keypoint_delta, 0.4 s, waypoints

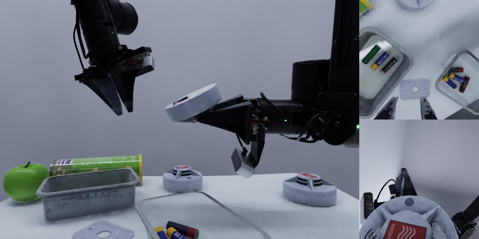R 39 8 390, -99 -3 12, -12 20 -97, 44. L -105 -9 421, 26 96 7, 85 -19 -48, 20. Camera 183, 0 4 100, 100 2 0

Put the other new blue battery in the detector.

R500500500495508458506491543 L498557533422515470462500497
